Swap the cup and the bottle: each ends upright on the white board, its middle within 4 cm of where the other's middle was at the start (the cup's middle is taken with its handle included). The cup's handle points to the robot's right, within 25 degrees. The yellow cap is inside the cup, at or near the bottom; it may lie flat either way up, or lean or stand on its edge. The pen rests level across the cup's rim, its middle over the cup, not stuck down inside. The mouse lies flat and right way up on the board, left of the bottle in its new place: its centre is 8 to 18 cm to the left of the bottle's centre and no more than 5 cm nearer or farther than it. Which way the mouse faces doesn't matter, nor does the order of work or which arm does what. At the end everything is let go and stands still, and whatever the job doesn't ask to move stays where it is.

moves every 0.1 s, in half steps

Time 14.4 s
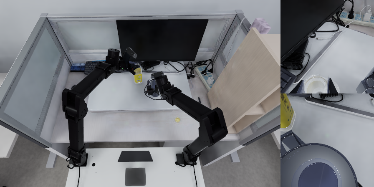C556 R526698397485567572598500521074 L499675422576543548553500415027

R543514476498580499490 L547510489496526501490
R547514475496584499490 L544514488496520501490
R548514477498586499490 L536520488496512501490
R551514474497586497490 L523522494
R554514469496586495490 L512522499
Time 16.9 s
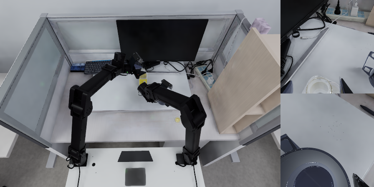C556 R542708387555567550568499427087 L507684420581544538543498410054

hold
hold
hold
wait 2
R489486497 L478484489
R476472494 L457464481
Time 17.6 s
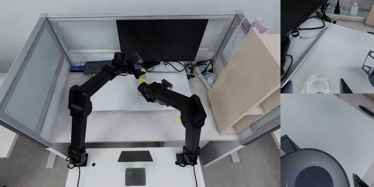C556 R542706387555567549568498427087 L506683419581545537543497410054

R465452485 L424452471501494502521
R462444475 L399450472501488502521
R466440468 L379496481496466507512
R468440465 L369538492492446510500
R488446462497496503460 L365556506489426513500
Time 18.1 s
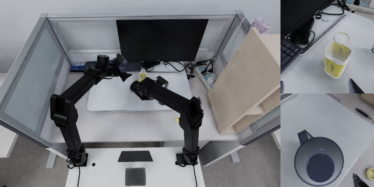C556 R534693381554567550569498428080 L479682414566552554565498424075

R507452459493492506460 L368548511491418513500
R532474458487480514460 L374540510489416511500
R545498459482470517468 L376540509486416508500
R546528465475460521480 L379544506485414506500
R539546469469452525492 L378546502483414505500
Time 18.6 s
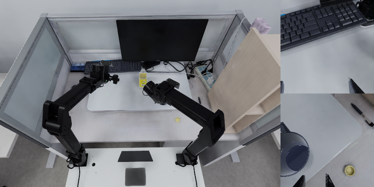C556 R545691370538579548580497441023 L452693415517563575597500477075

R530558473465448524500 L379546498482414501500
R524556475465446524500 L379548496479414499500
R522558475464444520500 L379552496479412498500
R522556475464444518500 L378552494480412495500
R525558477464444514500 L373556489481412493500
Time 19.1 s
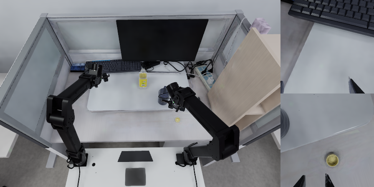C556 R556706362511595528596496474023 L425704415472575560591501542075

R528558474464444514500 L368556486483414490500
R532562473466446511500 L363558486485416490500
R533564470467448507500 L361560486487420489500
R524552475474460505500 L386550486490438492500
R518538483485470504500 L413540484492454494500
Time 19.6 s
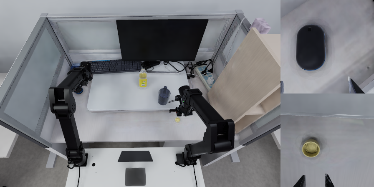C556 R566719355502600504600497507023 L396717414452583529552501585075

R505518495493484506500 L456518489496476499500
R495506504500492506500 L481508493498490501500
R488500508502496506500 L494500493
R488500509502498506500 L496500495
R490500509504498505500 L495500495
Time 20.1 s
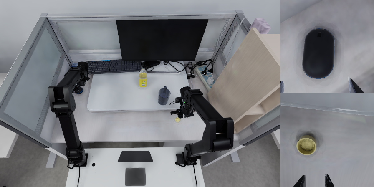C556 R567721353502600501599498512023 L393718413452584525547501588075

R489498507504498505500 L495500495
R491498506 L496500495
R495500504 L496500495
R497500503 L496500495
hold
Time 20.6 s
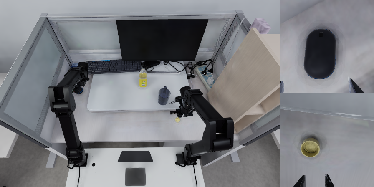C556 R566721354500600502599500512023 L393719413451584524546502589075

hold
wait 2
R500520506 L486512508500504500500
R499540513 L472526518500508500500
R500552515 L462544527500514500500
R502550514 L458560530499516498500
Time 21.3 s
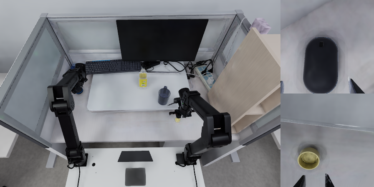C556 R566728356500600502599500513023 L387723415451583526549502587075

R503540512 L472558526499514498500
R502532506 L485550521501508498500
R501526502 L496544516
R500526500 L499544513
R502516499500502500478 L500528508501504498460
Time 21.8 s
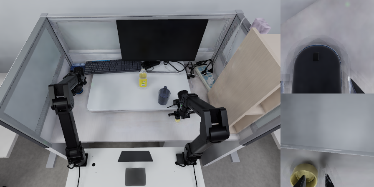C556 R566735357500600503599500513017 L383733418452583527552502585068

R502508499500502500478 L502516506501504498460
R502504499500502500490 L502506506501502498460
R501504498 L504506505501502498460
R501502496 L503506503499502498460
R501502496 L503506503499502498460
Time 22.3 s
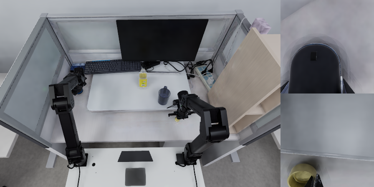C556 R566735358500600503599500513002 L383734418452583528553502585057

R501482498 L503488503
R501464498 L503472503
R501436498 L501446502
R501420496 L498424501
R500428494 L498424501
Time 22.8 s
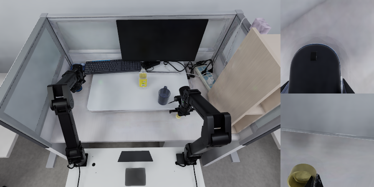C556 R566723358500600504599500513002 L384726419454584528554501584057

R500444492 L498440499
R500472492 L499468496
R500488494 L499482498
R499496496 L498486501
R499496498 L498486501
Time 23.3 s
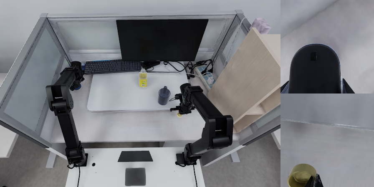C556 R566718357500600502599500512002 L384721418454585527554502584057

L498488501
L498488501
L498490501
L498492501
L498494501
hold
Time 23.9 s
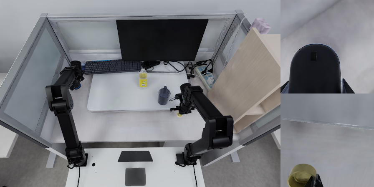C556 R566718357500600502599500512002 L384720419454584528554502584057

hold
hold
hold
R494484510500498500499 L527496499500506500490
R486470518502496499499 L553494498502512499490
R475448532504492501499 L595490497500524500490
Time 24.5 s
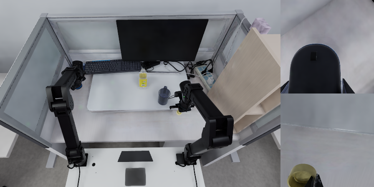C556 R564713360499600504599500514002 L389718418455584530558502582057

R470436535504490501499 L624490499500534500490
R463426545506488500499 L637490500502542499490
R459426547504488501499 L638490497501546498490
R455432554507486502499 L638490497501550498490
R452440559507486502499 L641492499499554498490
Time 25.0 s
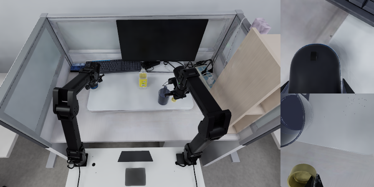C556 R554695374497599512597500524002 L420715417467584544582502557057

R447462564505486503499 L643496498499556498490
R444482567505486503499 L642498496499556498490
R453510554500490500499 L642498496499554498490
R462526544496494499499 L642498496499554498490
R478542525486498495499 L645500498501550496490
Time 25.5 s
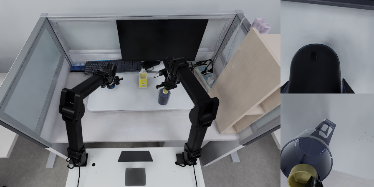C556 R543695387496599512595500532002 L453712416489584554598502518057

R488550509479500493499 L644510496499546496490
R496548499482500495499 L631516495498538499490
R497542497488500495499 L619516494498530499490
R498534499 L575530494498516499490
R496532501 L538544496498508499490
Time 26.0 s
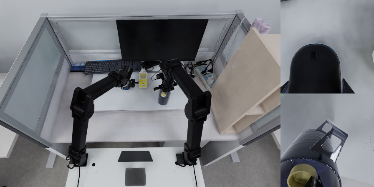C556 R542704387499600501595500532002 L478715415502584555600502494057

R495530504 L515540500
R493530504 L507532502
R495530504 L507526502
R495530504 L507526502
R497520503500500500514 L506522500498500499517
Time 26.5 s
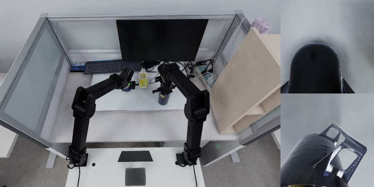C556 R540710386499600501595500532003 L478720415502584555600502494058

R499510504500500500508 L506516498498500499517
R501504502 L506512498498502499515
R501504502 L506512498
R501504502 L506512498
R501504502 L506512498
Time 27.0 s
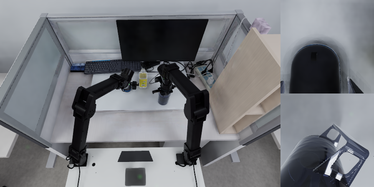C556 R540711387499600501595500532010 L478720415502584555600502494073

L506510498
L504506499
L504504499
hold
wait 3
R500472500 L501476496
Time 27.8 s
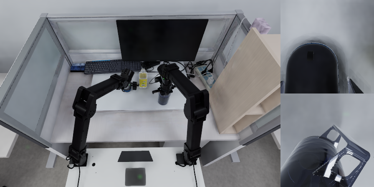C556 R540710387499600501595500532010 L479721415502584554600501494073

R499446498 L500452492
R499418496509500504500 L499422482
R500406492518500505500 L502400477
R513412488522502506526 L523414454504500499514
R527424486521504507526 L542440433504498501514
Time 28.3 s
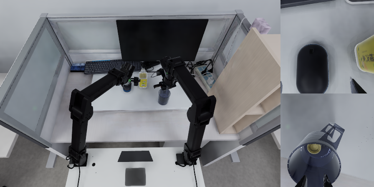C556 R541693387495599513595500531026 L483704410504583556600500492082

R567470471518512505515 L563458412506500500508
R597504461520520505500 L570462406509500502500
R610530462528528505500 L571460410513498501500
R609540466535532505500 L571462410515498500500
R608550470538534504500 L572464414515498500500
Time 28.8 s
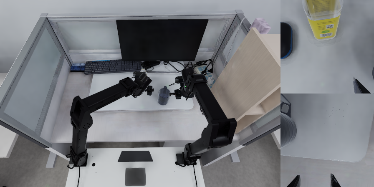C556 R565698375497595530600500509034 L503695388507578562599501488086

R609550472540536502500 L575464417515498500500
R607550475541534499500 L583466425515498500500
R607548475541534497500 L587474431515496500500
R607548475538530496500 L590484444513496503500
R605546475536526494500 L594488456513496503500
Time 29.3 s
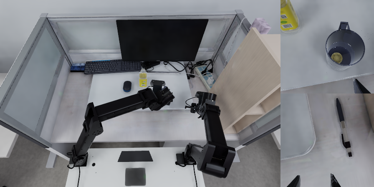C556 R592714364511584553598501478034 L528688371510570570599499486086

R585534483527516493500 L572496476509496504500
R564520493521508492500 L550500486505496505500
R532502504515502494500 L518498499504496505500
R510494508510498497500 L495500505504496505500
R501492510506496498500 L490498503
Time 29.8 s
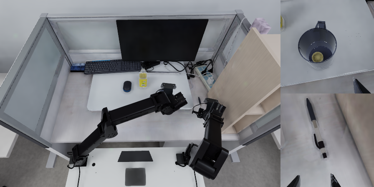C556 R602719361518578560596501471034 L538689369509569572599501486086

R500494508 L492496502
R500494506 L492494502
R500494506 L493494504
R499496504 L494496502
R501496504 L496496501
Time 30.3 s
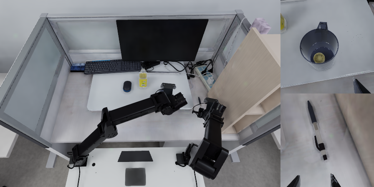C556 R602718362518578561596500472034 L537689369508568573599502487086

L496496501
L498496501
hold
hold
hold
R506514513506504498500 L501518510
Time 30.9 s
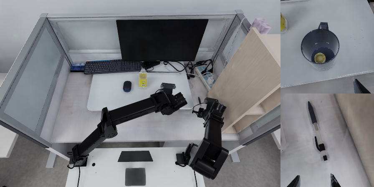C556 R602719362518577561596500472034 L537689369508568573599502487086

R513530523512508497500 L502540522
R521548538523516492500 L509564539
R530554548532522487500 L511576549
R529540544530518488500 L513564548
R524520535525514491500 L516552543
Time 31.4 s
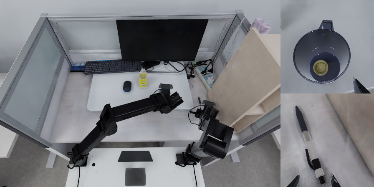C556 R606731370527566570593500463034 L537701378506567574599502489086

R517510524515508494500 L516538537
R510514514506506498500 L514532538
R507518511 L512526538
R506520509 L512524538
R505510505501502498466 L510520522498504501460
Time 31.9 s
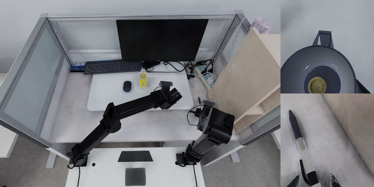C556 R608735373530563571592500462028 L538706387507567574599502489080

R504500501501502498466 L506514509498504501460
R502498499501502498479 L506510500498502501460
R501502498500502500491 L506512500498502501460
R501502498500502500491 L504512501498502501460
R503502497500502500491 L504510501
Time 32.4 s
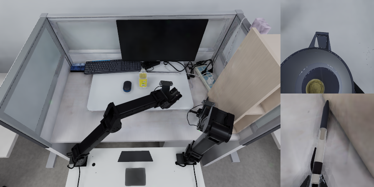C556 R608735374530563572592500462010 L539706387507567574599502489075

R503482497 L504500501
R501462498 L504490499
R501438498 L499476498
R499430496 L499460498
R498442494 L499456502
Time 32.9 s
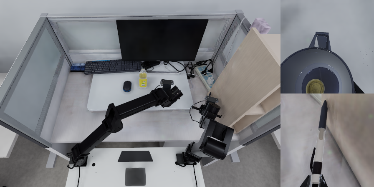C556 R609722374531560574592500461010 L540703387508569572599502487075

R496458493495502504491 L499458502
R496484493495502504491 L496476501
R496496495 L496488501
R497504497 L499490502
L499488502
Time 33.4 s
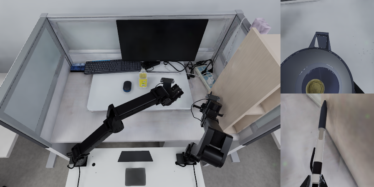C556 R608718373531562572592500461010 L539701387508569572599503487075

L499486502
L499486502
L499486502
L499488502
L499488502
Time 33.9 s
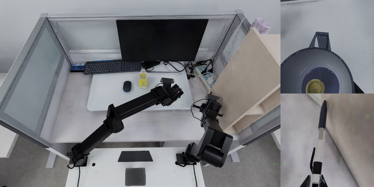C556 R608718373531563572592500461010 L539701387507569572599503487075

L501490502
L501492502
hold
hold
hold
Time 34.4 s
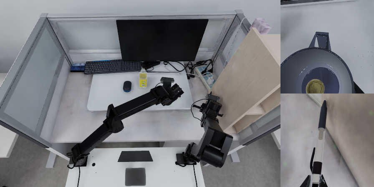C556 R608718373531563572592500461010 L539699387508568573599502488075

hold
R487496499500498500491 L472496504500508500490
R473492499500494500491 L446492507500514500490
R454488498500492500491 L415474515500530494490
R437490497498488501491 L393464527502540491490
R426488495496486501491 L383466528502552493490
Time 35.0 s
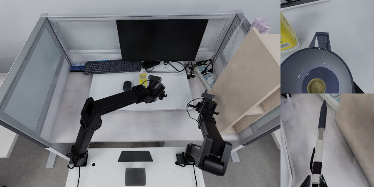C556 R598714374526561575595500468010 L518697389519570569596503471075

R420488495496484501491 L386468523503560495490
R417486494496484501491 L391474517501568496490
R417484494498484501491 L390476516501574496490
R418482495498482501491 L391482517501576496490
R420482497498480501491 L390486516501576496490
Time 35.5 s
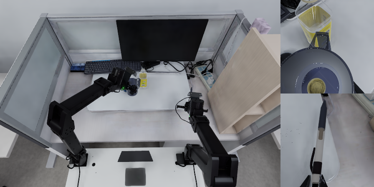C556 R577710374513562577599500484010 L486691396548570553573501432075

R418480497498480501491 L390496514501576496490
R418482497498478499491 L389502512498576494490
R418482497498478499491 L399516524498574492490
R420480497500478500491 L404534528495570491490
R420480497500478500491 L420550532495560491490
